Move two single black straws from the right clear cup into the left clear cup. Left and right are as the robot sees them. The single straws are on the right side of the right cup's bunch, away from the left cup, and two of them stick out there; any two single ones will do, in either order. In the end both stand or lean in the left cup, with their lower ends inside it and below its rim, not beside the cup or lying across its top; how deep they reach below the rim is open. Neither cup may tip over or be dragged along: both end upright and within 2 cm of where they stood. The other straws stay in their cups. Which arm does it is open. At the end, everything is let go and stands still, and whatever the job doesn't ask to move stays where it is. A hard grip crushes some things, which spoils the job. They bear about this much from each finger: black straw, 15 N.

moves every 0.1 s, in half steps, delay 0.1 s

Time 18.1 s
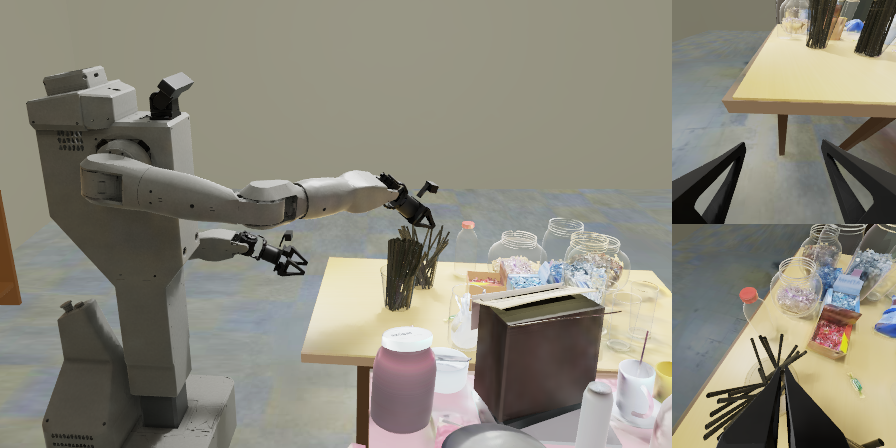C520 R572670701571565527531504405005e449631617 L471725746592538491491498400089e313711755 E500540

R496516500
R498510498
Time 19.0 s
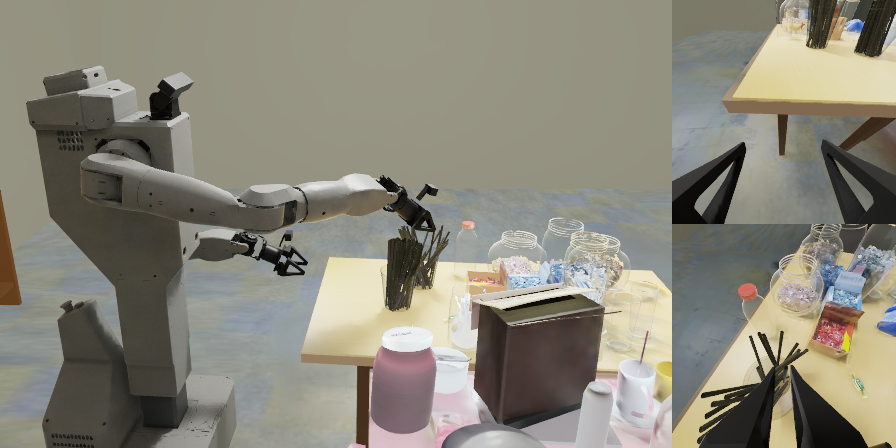C520 R571672701571565527531504405018e449634617 L471725746592538491491498400089e313711755 E500540

hold
hold
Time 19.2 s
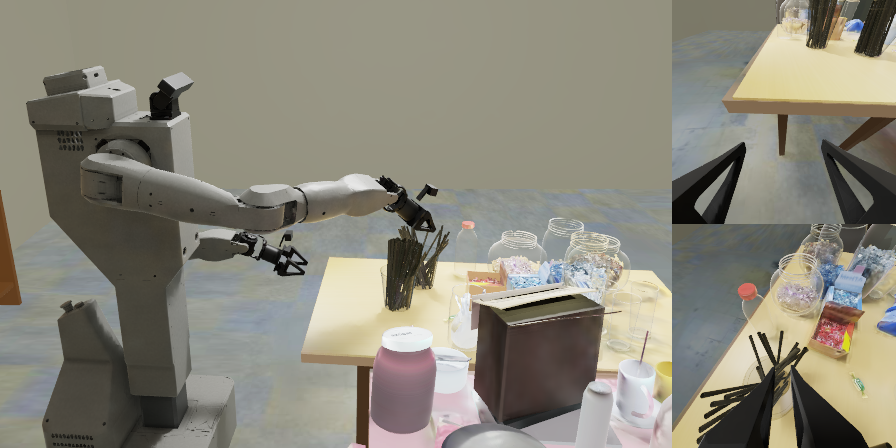C520 R571672701571565527531504405018e449634617 L471725746592538491491498400089e313711755 E500540

R486478495
R473456490
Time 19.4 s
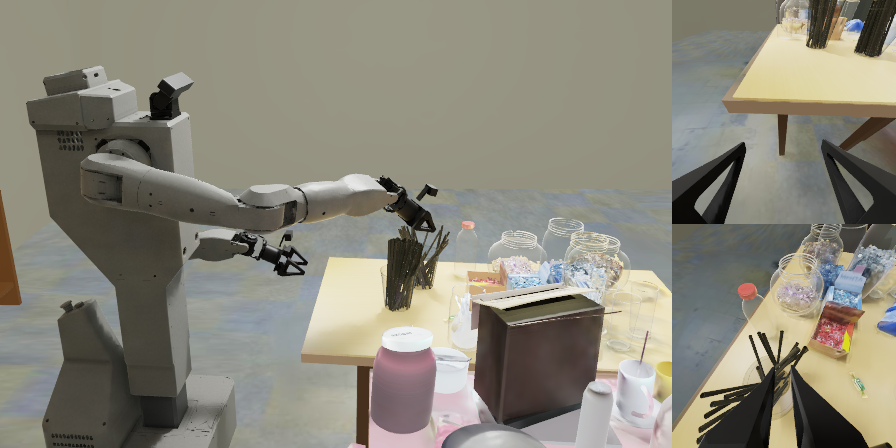C520 R571672701571565527532505405018e449634617 L471725746592538491491498400089e313711755 E500540

R457430472502498502500
R450410456
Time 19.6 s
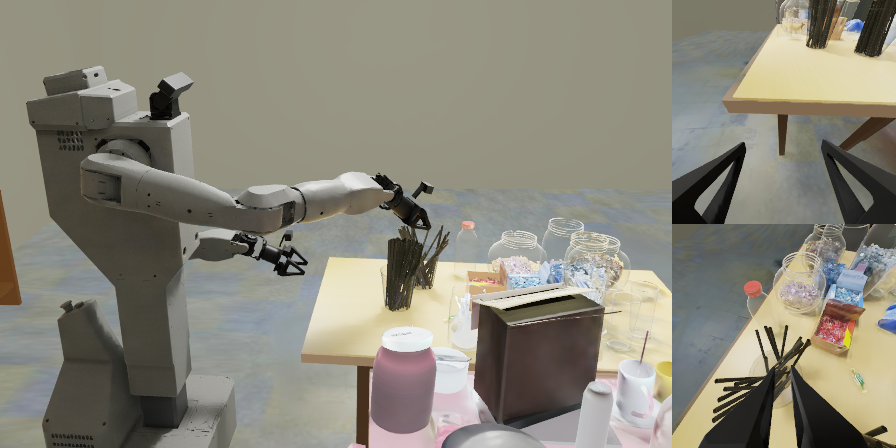C520 R567669701570566528533505406018e448633613 L471725746592538491491498400089e313711755 E500540

R460426435504492502500
R473458424504486504500
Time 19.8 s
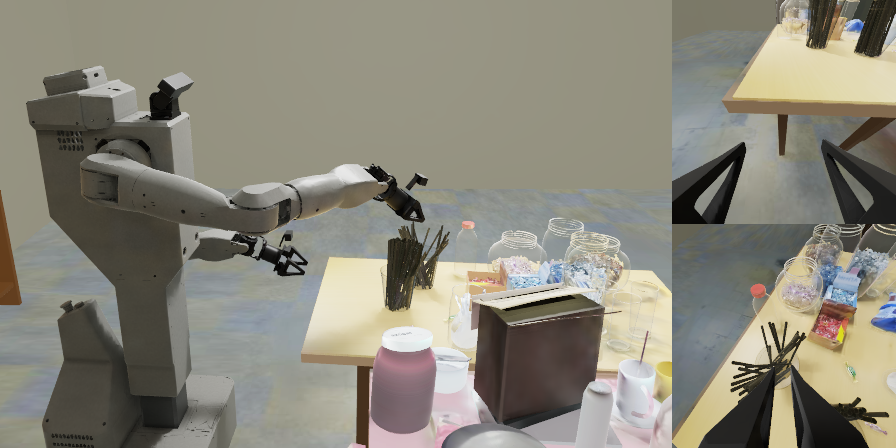C520 R561661698569566531535507407018e446630606 L471725746592538491491498400089e313711755 E500540

R479484422505484508500
R484504415503486510500
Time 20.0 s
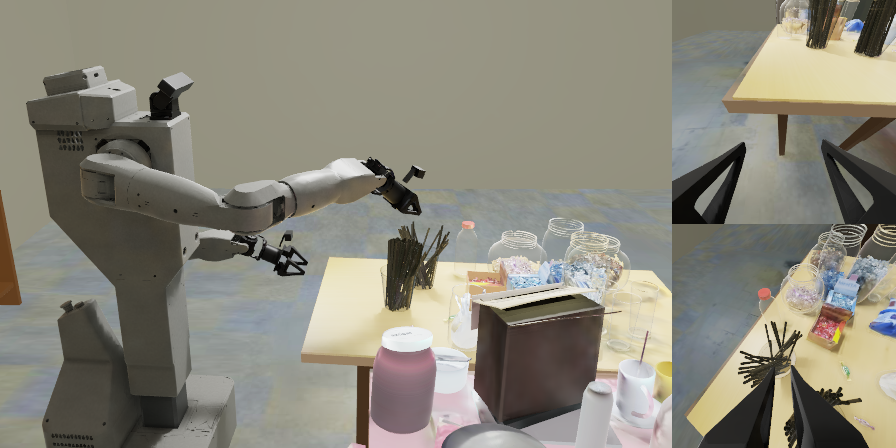C520 R558656692566566537541510409018e443627598 L471725746592538491491498400089e313711755 E500540

R489508419503486508500
R491510419505486508500
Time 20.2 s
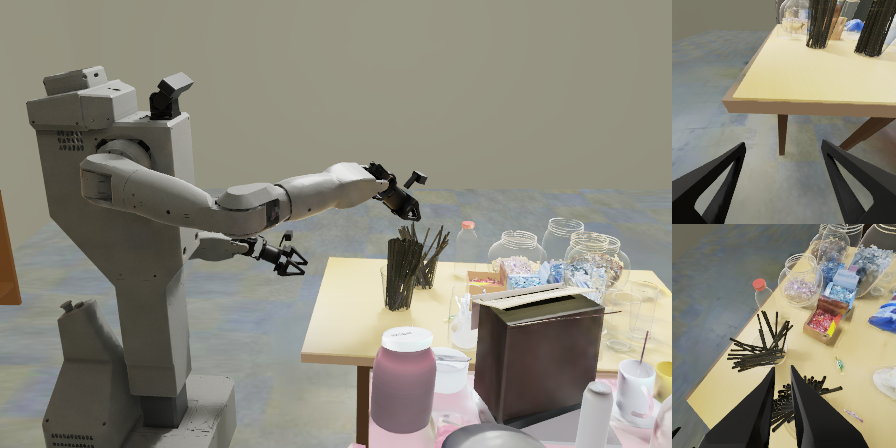C520 R557658683561568541545512412018e440627592 L471725746592538491491498400089e313711755 E500540

R497500446502492504500
R497500444502492504500e483472469
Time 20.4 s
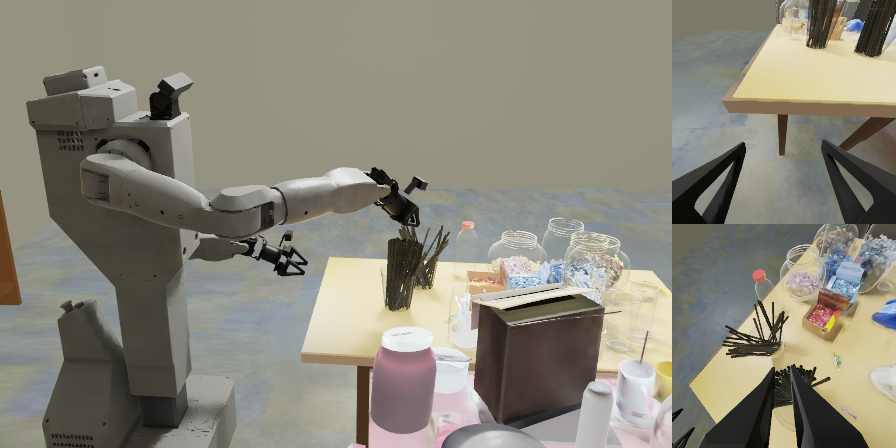C520 R555660677556569545550515415018e438626588 L471725746592538491491498400089e313711755 E500540

R494504436505486506500e481470466
R491498426505484508500
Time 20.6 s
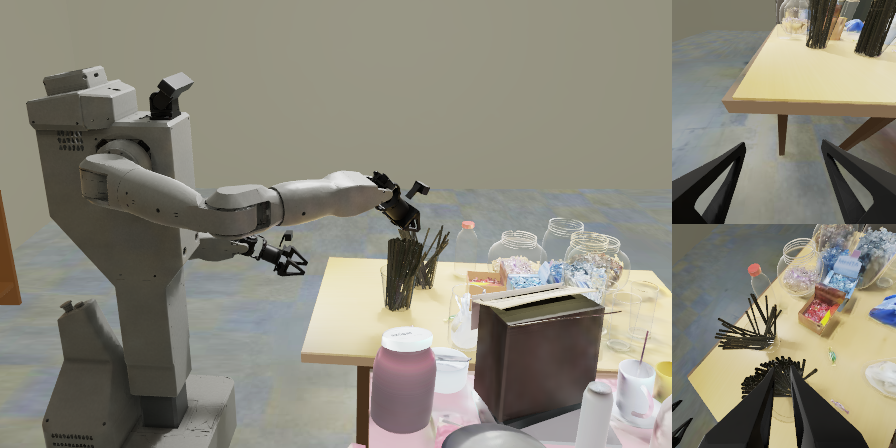C520 R554662673553570548553517417018e436624584 L471725746592538491491498400089e313711755 E500540

R503490440502494502500
R506498435502494504500
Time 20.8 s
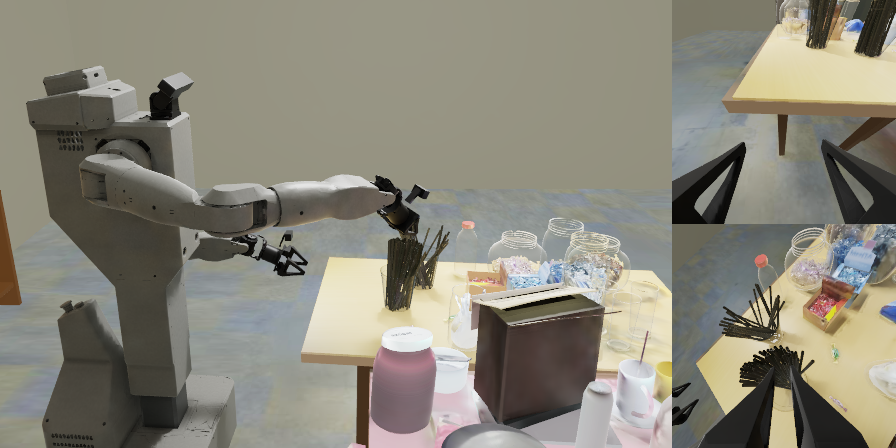C520 R553662667548570553557520421018e434622582 L471725746592538491491498400089e313711755 E500540

R495514440505484508500
R495518446505484508500
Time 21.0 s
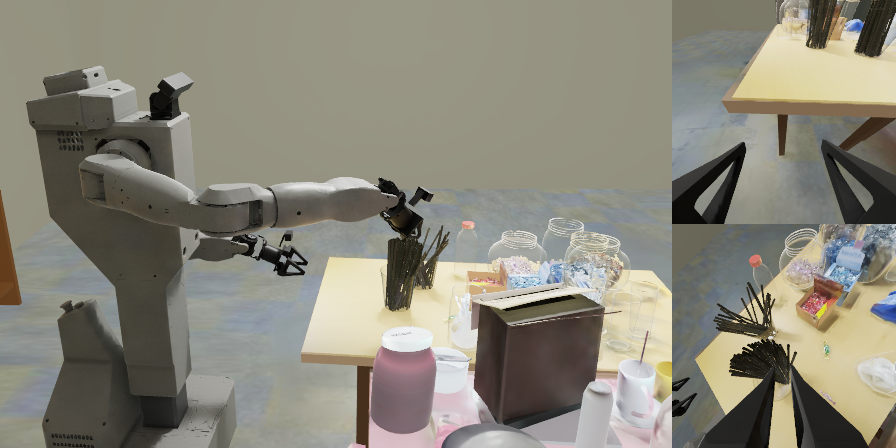C520 R553662660545570556560523423018e433621579 L471725746592538491491498400089e313711755 E500540

R511522469502494504500
R520522494e510524517
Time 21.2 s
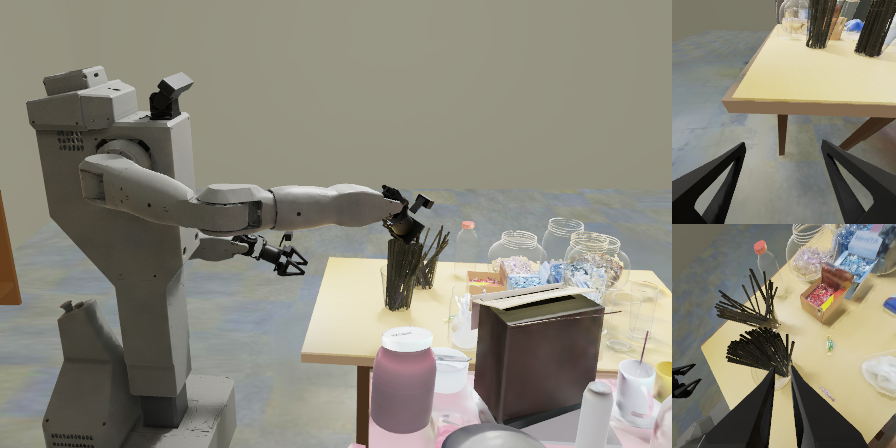C520 R552666656539571559563526427018e432621579 L471725746592538491491498400089e313711755 E500540

R517526512e512530521
R508534523
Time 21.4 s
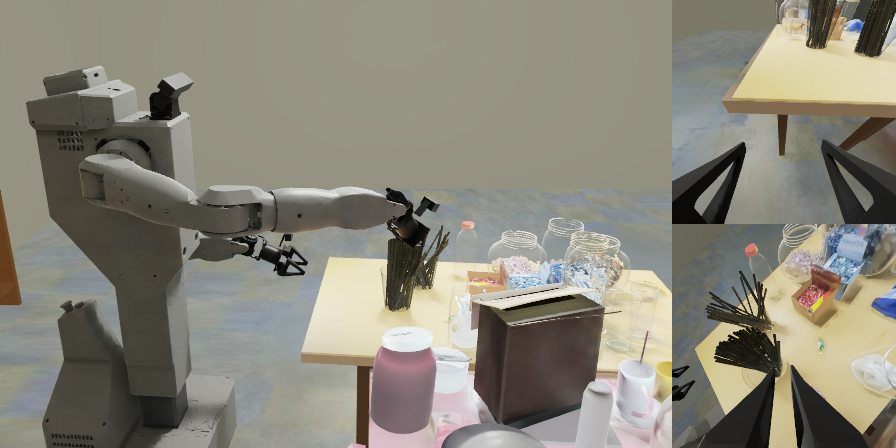C520 R556666653542570558562524425018e433623580 L471725746592538491491498400089e313711755 E500540

R500532520
R503518514
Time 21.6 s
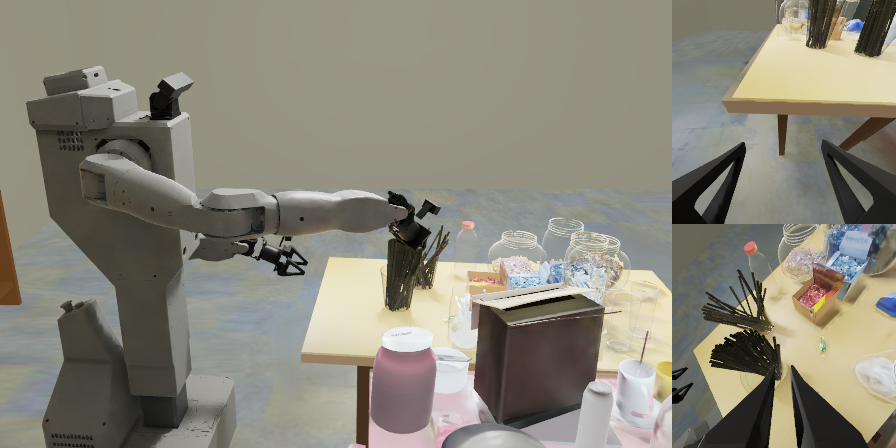C520 R556669655540571558562525426018e434625581 L471725746592538491491498400089e313711755 E500540

R507508511
R509504511
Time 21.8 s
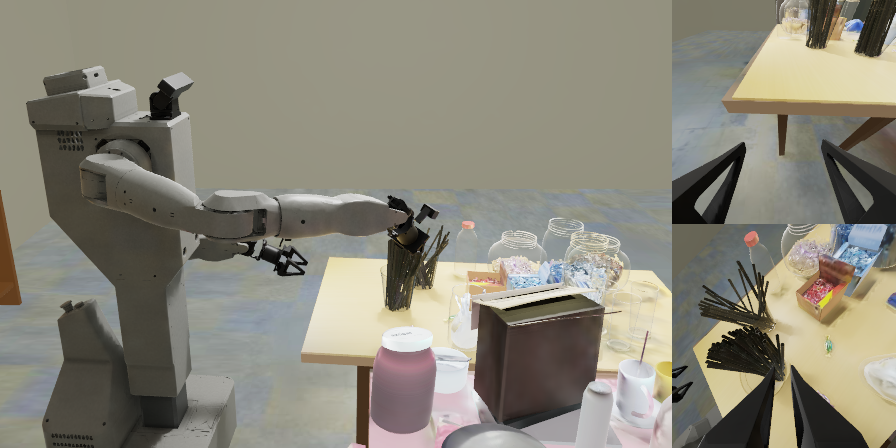C520 R555672657539571558563526427018e434626582 L471725746592538491491498400089e313711755 E500540

R507506511
R507508515
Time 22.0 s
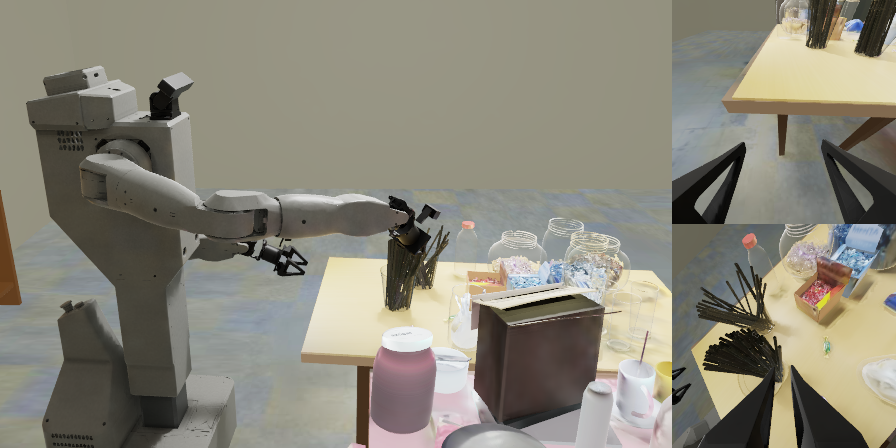C520 R556672657540571558563525426018e435626583 L471725746592538491491498400089e313711755 E500540

R505510516
R503506512
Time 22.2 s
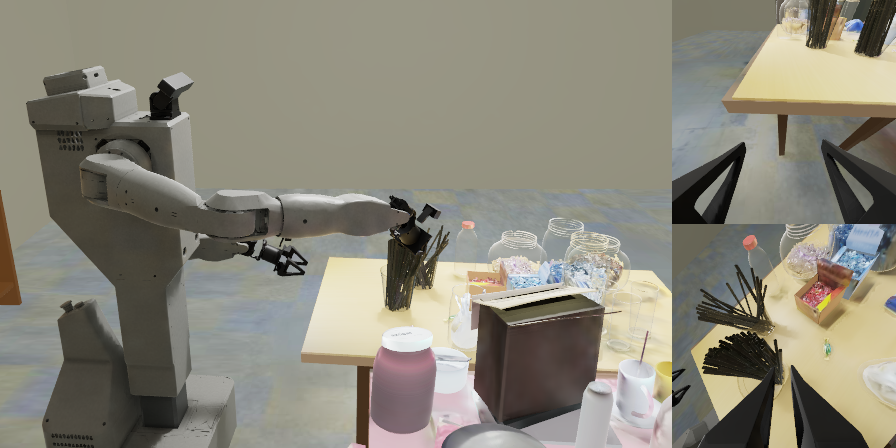C520 R557672658540571558563525426018e435626584 L471725746592538491491498400089e313711755 E500540

R501502508
hold
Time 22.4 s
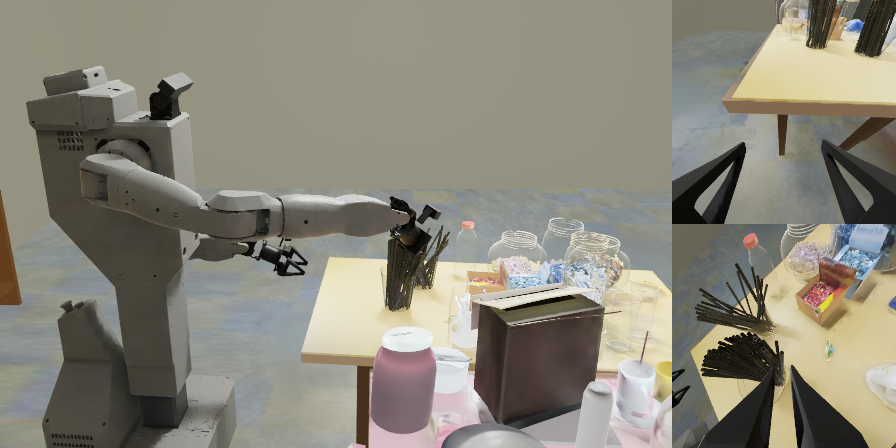C520 R557673659540571559563525427018e436627585 L471725746592538491491498400089e313711755 E500540

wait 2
R507508509
R510516517
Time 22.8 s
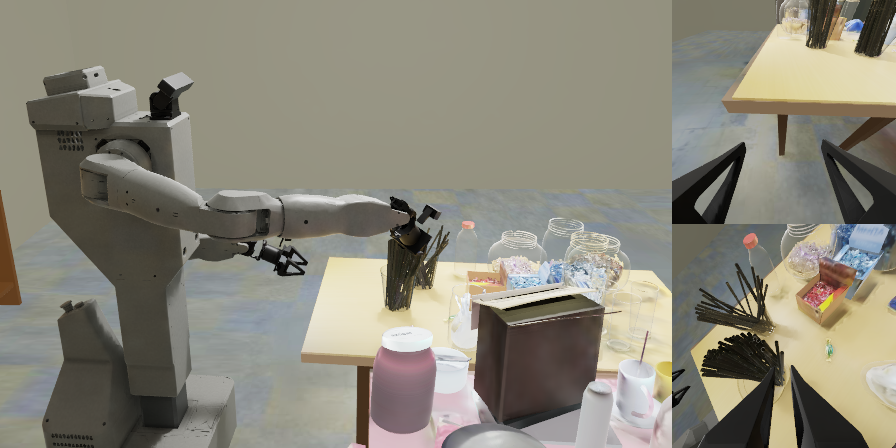C520 R557673659540570559563525426018e436627585 L471725746592538491491498400089e313711755 E500540

R506514518
R502516518
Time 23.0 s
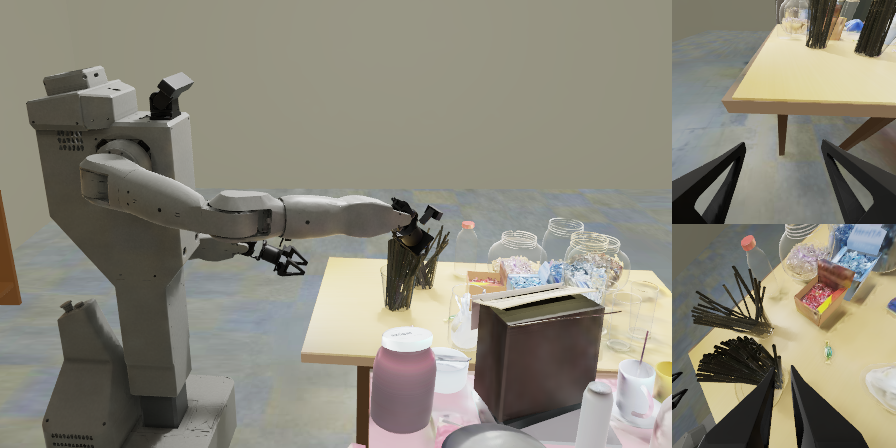C520 R559674660540570559563525426018e437627586 L471725746592538491491498400089e313711755 E500540

R505514514
R505512512
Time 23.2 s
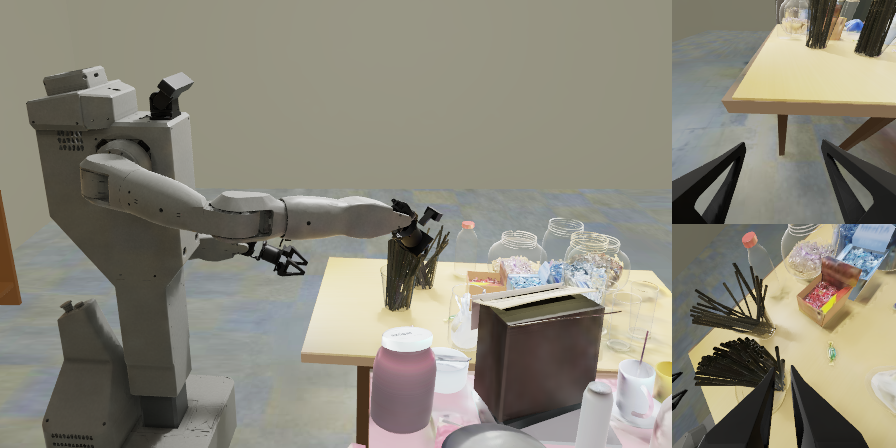C520 R559676662540570559563526427018e437628587 L471725746592538491491498400089e313711755 E500540

R503512512
R503512510e505516514
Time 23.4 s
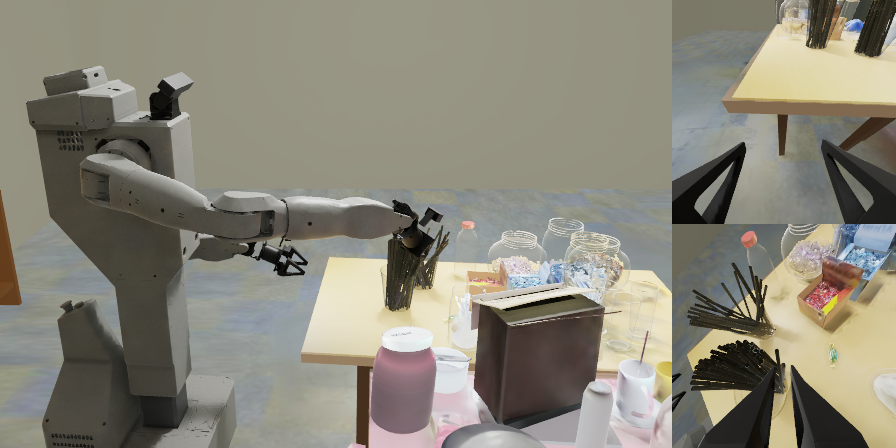C520 R559677663540570559563526427018e438629589 L471725746592538491491498400089e313711755 E500540

R505512510e505518514
R503514510
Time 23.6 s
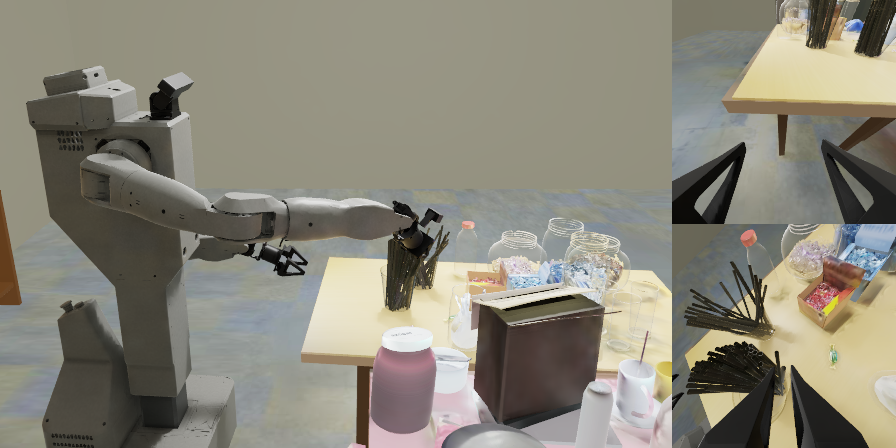C520 R560677663541570559563525427018e438630589 L471725746592538491491498400089e313711755 E500540

R501512508
R501506506
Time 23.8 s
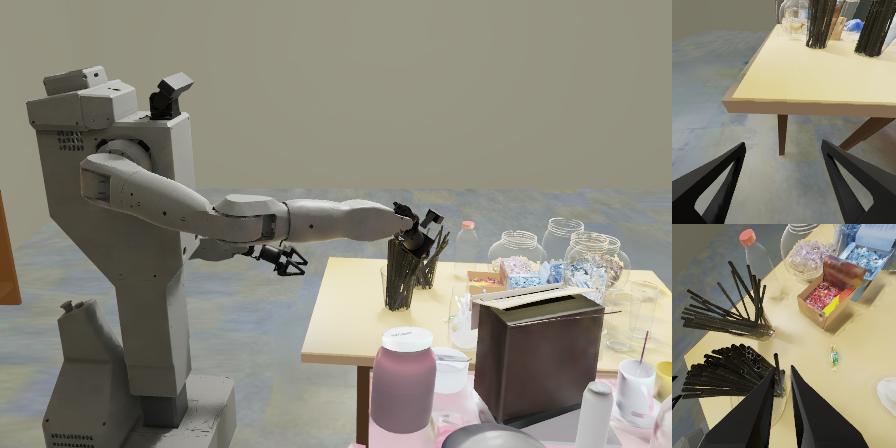C520 R560678664540570559563525426018e438631590 L471725746592538491491498400089e313711755 E500540

R500502504500498500488
R498502502500498500488
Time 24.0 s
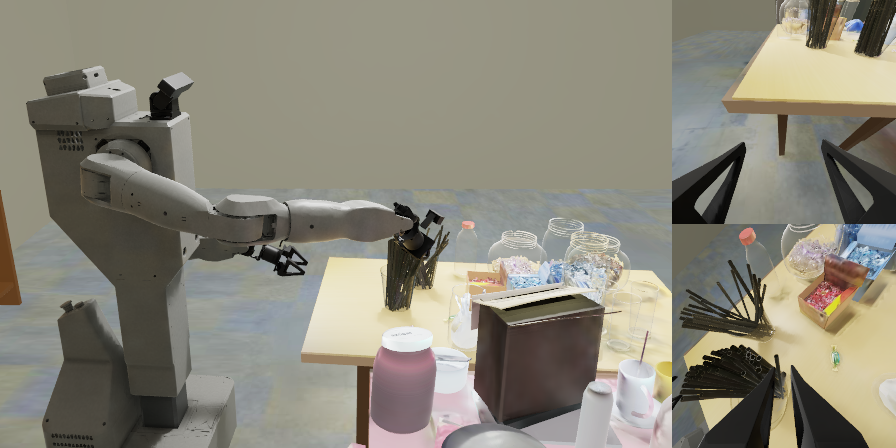C520 R560679665540570559563525427015e439631591 L471725746592538491491498400089e313711755 E500540

hold
hold
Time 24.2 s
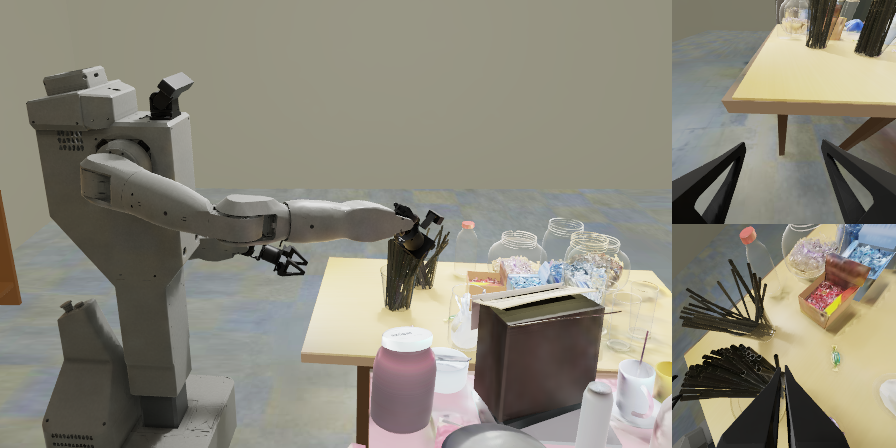C520 R560679665540570559563525427005e439631591 L471725746592538491491498400089e313711755 E500540

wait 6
R504476500
R506454499
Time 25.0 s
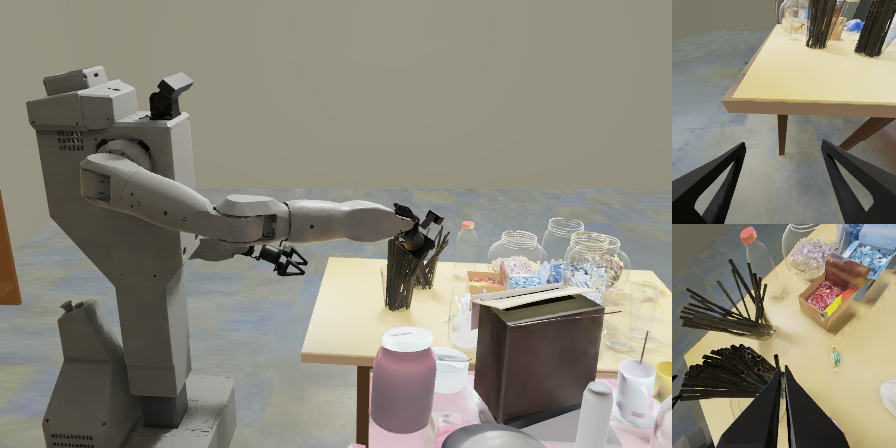C520 R560679665540570559563525427005e439631591 L471725746592538491491498400089e313711755 E500540

R514428499
R526402498
